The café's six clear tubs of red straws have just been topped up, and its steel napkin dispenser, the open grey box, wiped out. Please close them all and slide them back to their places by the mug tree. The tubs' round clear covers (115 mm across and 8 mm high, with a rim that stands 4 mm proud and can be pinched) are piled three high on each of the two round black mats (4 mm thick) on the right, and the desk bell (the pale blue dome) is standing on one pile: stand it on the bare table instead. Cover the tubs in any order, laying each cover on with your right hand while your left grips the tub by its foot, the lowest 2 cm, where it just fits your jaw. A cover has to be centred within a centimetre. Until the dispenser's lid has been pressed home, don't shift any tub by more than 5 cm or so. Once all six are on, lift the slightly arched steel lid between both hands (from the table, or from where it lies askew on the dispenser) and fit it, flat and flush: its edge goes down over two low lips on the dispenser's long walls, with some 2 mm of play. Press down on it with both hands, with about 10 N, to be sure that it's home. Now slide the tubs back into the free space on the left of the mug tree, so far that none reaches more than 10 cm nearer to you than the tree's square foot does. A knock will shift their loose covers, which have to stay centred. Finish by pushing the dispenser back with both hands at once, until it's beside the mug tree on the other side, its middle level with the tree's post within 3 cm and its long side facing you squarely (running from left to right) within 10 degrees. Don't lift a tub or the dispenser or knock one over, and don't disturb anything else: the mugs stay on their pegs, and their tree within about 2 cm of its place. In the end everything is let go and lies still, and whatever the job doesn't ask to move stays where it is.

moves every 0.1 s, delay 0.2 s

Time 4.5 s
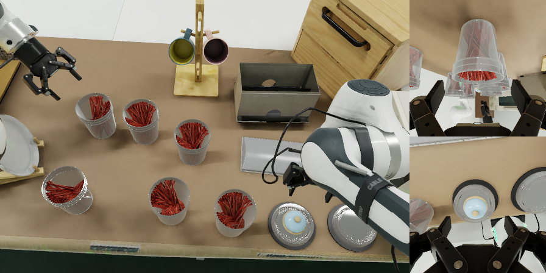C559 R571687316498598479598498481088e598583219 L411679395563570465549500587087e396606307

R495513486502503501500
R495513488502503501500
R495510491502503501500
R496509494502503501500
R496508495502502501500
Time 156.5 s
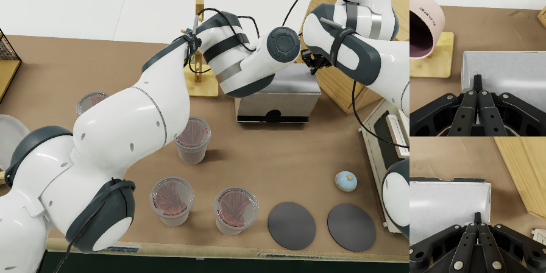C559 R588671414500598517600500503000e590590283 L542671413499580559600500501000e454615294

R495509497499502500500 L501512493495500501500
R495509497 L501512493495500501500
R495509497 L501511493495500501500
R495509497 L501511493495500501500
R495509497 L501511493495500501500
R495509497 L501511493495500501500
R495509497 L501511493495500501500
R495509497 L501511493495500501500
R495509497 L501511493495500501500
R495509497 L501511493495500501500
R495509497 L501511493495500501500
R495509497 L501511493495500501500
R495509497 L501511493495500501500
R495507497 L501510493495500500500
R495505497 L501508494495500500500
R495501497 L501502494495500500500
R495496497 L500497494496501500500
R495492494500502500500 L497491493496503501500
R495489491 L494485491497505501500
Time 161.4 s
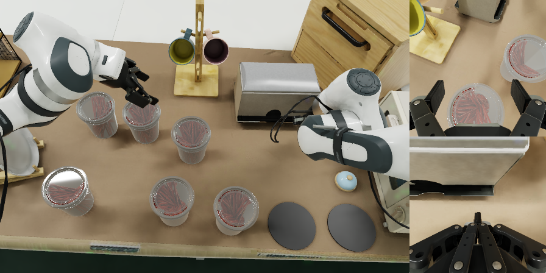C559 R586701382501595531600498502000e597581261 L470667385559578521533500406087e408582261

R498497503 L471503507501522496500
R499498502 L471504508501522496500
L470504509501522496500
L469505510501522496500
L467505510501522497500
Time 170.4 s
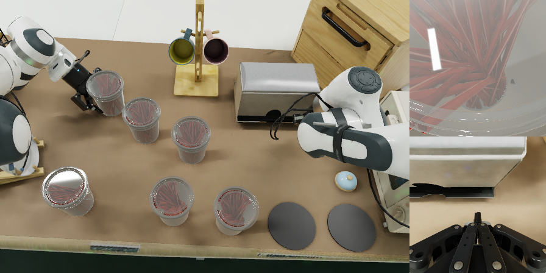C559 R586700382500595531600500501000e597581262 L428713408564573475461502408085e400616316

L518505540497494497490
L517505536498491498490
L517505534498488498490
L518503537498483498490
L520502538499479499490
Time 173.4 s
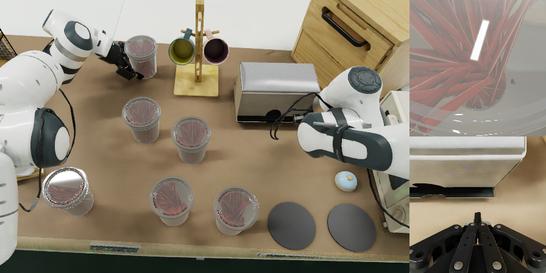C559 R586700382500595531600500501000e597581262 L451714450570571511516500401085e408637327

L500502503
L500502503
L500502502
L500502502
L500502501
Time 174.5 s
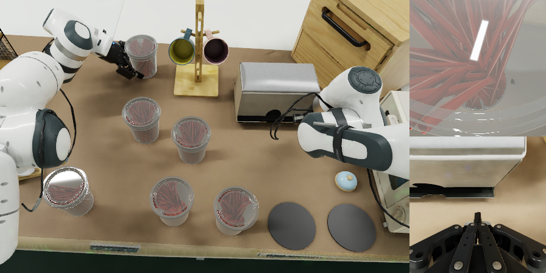C559 R586700382500595531600500501000e597581262 L452714451570570510515500401085e407639328

hold
L499494502
L497491502
L494487501
L490483500
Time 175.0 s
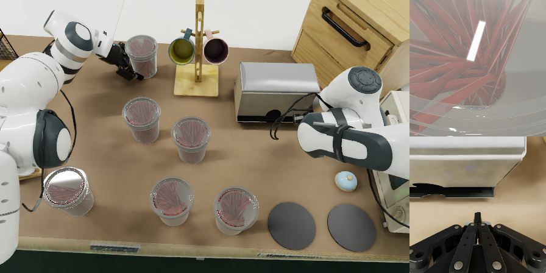C559 R586700382500595531600500501000e597581262 L451716451570571510515499401088e407640328

L485475499
L481468497
L479458495
L478451491
L478442488
L478436486
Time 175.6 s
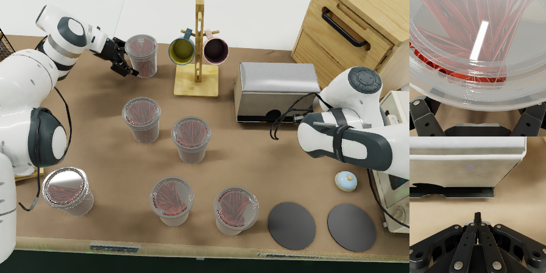C559 R586700382500595531600500501000e597581262 L446710452570571512516501401088e405637327

L482431481499504500500
L486429476499506500500
L492430468499510500500
L496433462500513500500
L502440452500517500500
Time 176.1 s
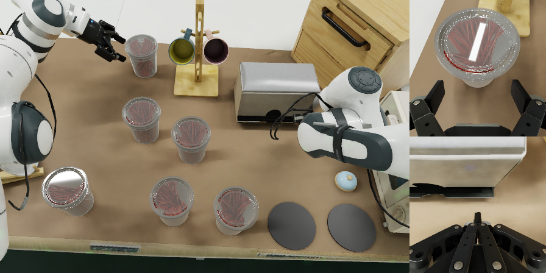C559 R586700382500595531600500501000e597581262 L440690449570571509513500401088e402629324

L507445444501521500500
L509456442501523500500
L511465442502523500500
L509475452502519499500
L510483452502519498500
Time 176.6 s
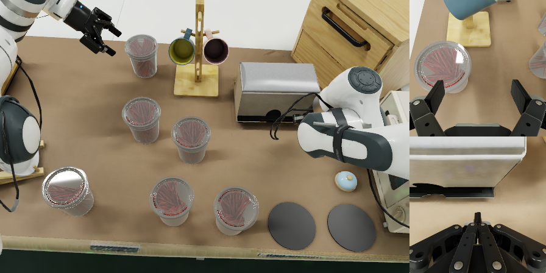C559 R586700382500595531600500501000e597581262 L440672433569572493492498400088e401621320

L511487450502520498500
L512495449502520498500
L512499449502519498500
L511504451502518498500
L511507451502518498500
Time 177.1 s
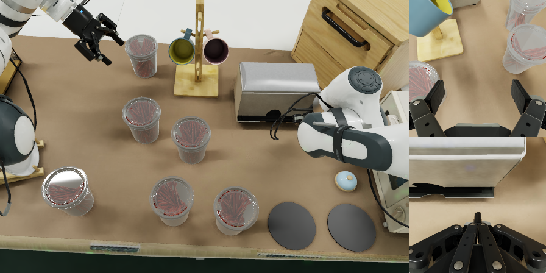C559 R586700382500595531600500501000e597581262 L442669420567571479472498404088e401616317

L511509452502518498500
L510509454502517498500
L508503462502513498500
L507501466503512498500
L506499469503511498500
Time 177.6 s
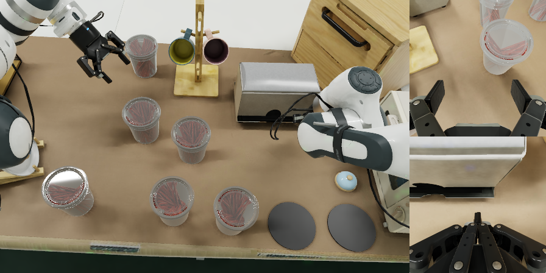C559 R586700382500595531600500501000e597581262 L445676406561571465452498412088e403612313

L505498470503510499500
L505496474502508499500
L504495477502507498500
L504494479502507498500
L503495480502507498500
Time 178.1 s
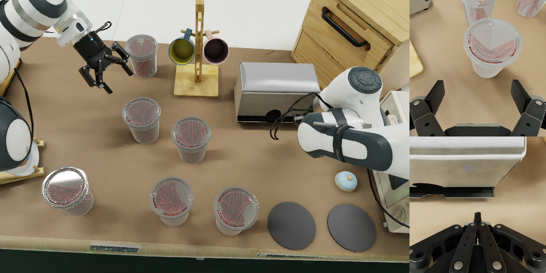C559 R586700382500595531600500501000e597581262 L446680400557571459444498417088e404609311

L504495480502507498500
L504493482503505498500
L504492483503505498500
L503492483503505499500
L502492485503504499500
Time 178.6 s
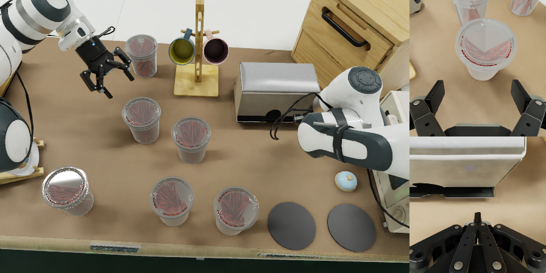C559 R586700382500595531600500501000e597581262 L446681396556570456440498420088e405609311

L502492487503504499500
L502491489503503498500
L502491491503503498500
L502491491503503498500
L502491491503502498500
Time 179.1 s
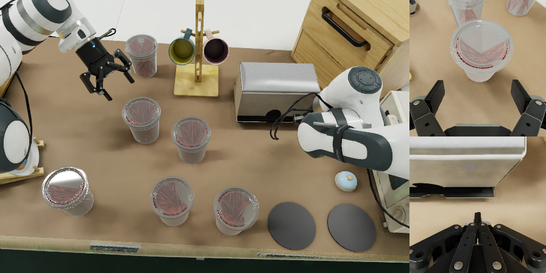C559 R586700382500595531600500501000e597581262 L446682395555571455439498421088e405607309

L502491492
L502493494
L502497498
hold
L501503503
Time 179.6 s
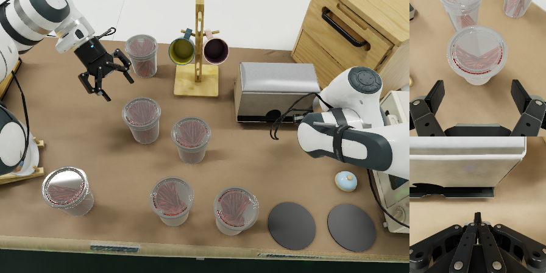C559 R586700382500595531600500501000e597581262 L447679392555571455436500423088e405605307

L501503504
L501502504
L501500504
L501500503
L501500503
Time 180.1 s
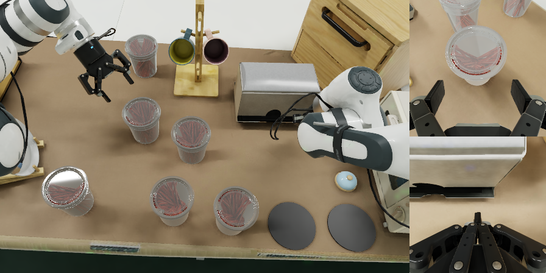C559 R586700382500595531600500501000e597581262 L447679392555571456437501422088e405604306

L501500502
L501500502
L500501502
L500501502
L500501502
L500501502
L500500502
L500500502
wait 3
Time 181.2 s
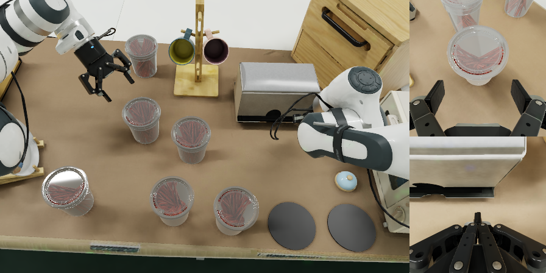C559 R586700382500595531600500501000e597581262 L447680392555571456437501422088e405605307

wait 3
L500503499
L501506498
L502516497
L504524496
L507536494
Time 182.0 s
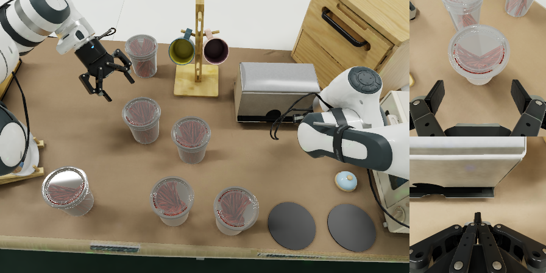C559 R586700382500595531600500501000e597581262 L447680393555571456437501422088e406605307

L509544491
L510549488
L508539489
L508535488
L508532488
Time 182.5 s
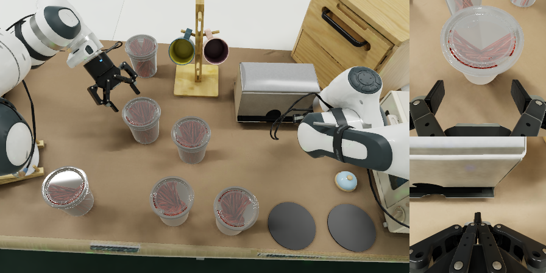C559 R586700382500595531600500501000e597581262 L449692392555571456437500422088e407607309

L510531487
L511531486
L513527485
L515524485
L516520484
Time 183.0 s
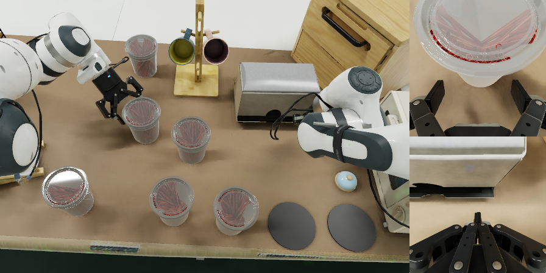C559 R586700382500595531600500501000e597581262 L453706389555571455437500422088e409608310

L516517484
L513513485
L511511486
L507506488
L505503490
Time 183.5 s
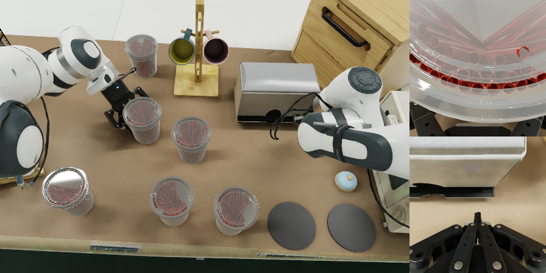C559 R586700382500595531600500501000e597581262 L458713385555571455437500422088e410609310

L504501491
L504499491
L505499490
L505498490
L505498489
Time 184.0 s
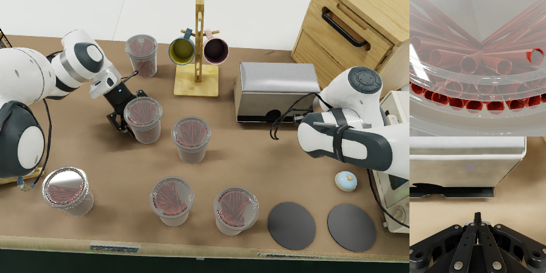C559 R586700382500595531600500501000e597581262 L459715384555571455437499422088e411609310

L505498489
L504497490
L503497490
L502496491
L502496491
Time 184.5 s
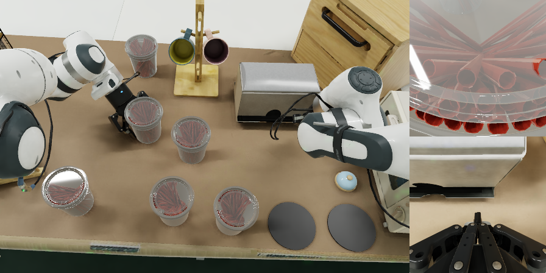C559 R586700382500595531600500501000e597581262 L460715383555570455437499422088e411609310

L502496491501500500460
L501496491501500500460
L500498493500500500460
L499499495500500500460
L497501499500500500460
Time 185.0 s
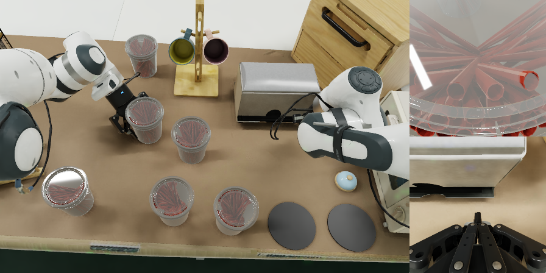C559 R586700382500595531600500501000e597581262 L461714382555571456437500422083e411607309

L496502503500500500460
L493502508
L489501512
L485501518
L481502523
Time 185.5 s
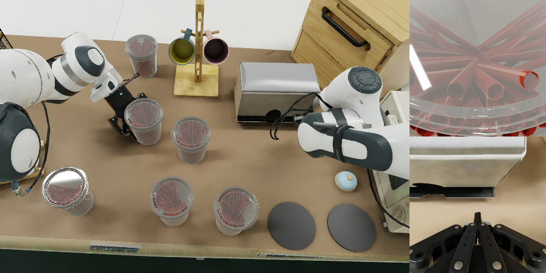C559 R586700382500595531600500501000e597581262 L460714381555571456437501422083e411606308

L474502531
L468504536498502500490
L463505539497503500490
L469507532497504501490
L469508533496504501490
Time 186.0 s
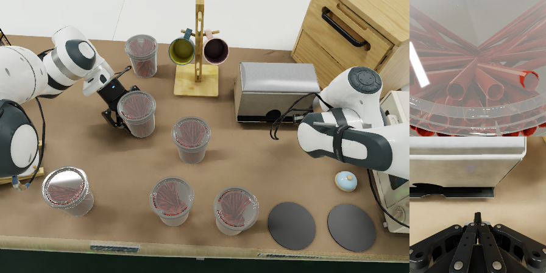C559 R586700382500595531600500501000e597581262 L454713389557572460439503420083e408608310

L468508534496503501490
L465507537496503501490
L469507531496502502490
L467507532496498502490
L465508533496494502490
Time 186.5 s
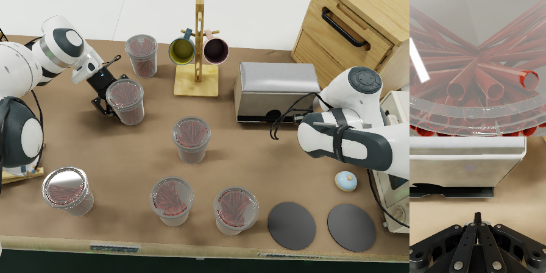C559 R586700382500595531600500501000e597581262 L444713400558571460440504420083e405617317

L462506536495491502490
L470505528495492502490
L473505527495488501490
L476505526495485500490
L475503527495480500490
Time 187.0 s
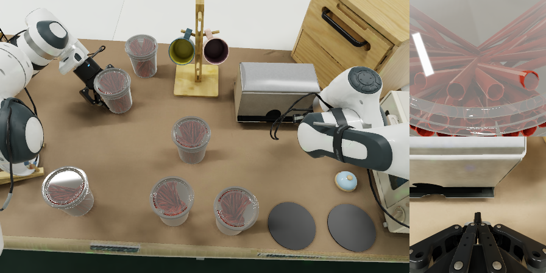C559 R586700382500595531600500501000e597581262 L433713411560572465446504416083e400626322

L472503530496477501490
L472504531497474501490
L474505529497473500490
L478505527496472500490
L481504524496472500490
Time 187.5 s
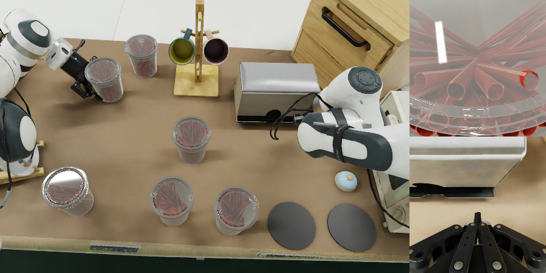C559 R586700382500595531600500501000e597581262 L423713423568571482471504404083e395627323

L485502525496473500490
L488501525496474500490
L493501527496477500490
L495503529496479500490
L499504529496483500490
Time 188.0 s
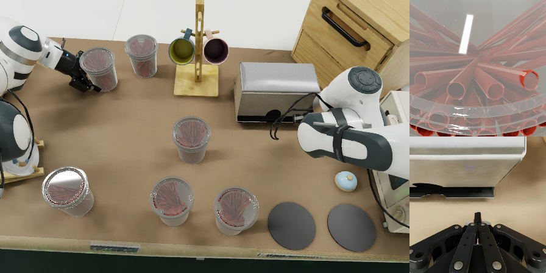C559 R586700382500595531600500501000e597581262 L417713435571571506505503400083e394625321

L502506527497486500490
L503507523497490500490
L503509522497493500490
L503509521497495500490
L502509521497496500490
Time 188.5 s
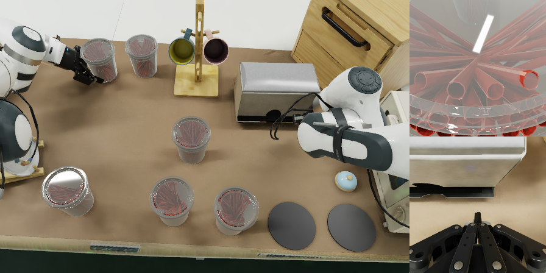C559 R586700382500595531600500501000e597581262 L416712443569570518523503403083e395625321

L502509520498497500490
L502509519498497500490
L502509519
L503509518
L503509517
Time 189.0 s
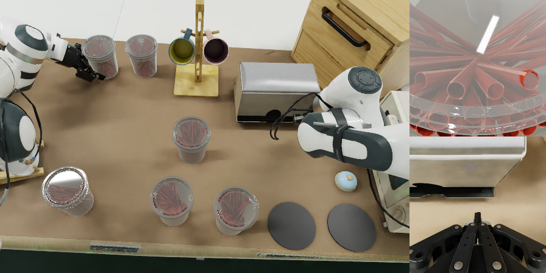C559 R586700382500595531600500501000e597581262 L416713447568570521528502404083e395627323

L503509515
L503509512
L503509509
L503509507
L503508505
